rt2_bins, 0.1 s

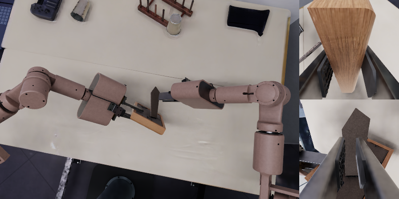R 553 -154 158, -5 72 -69, -3 -70 -72, 12. L 480 -73 142, -7 -80 -60, -90 31 -30, 28. Camera 410 -137 895, 17 4 -99, 20 -98 -1

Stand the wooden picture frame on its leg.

0 128 125 132 128 129 128 249 129 128 128 127 134 132 255
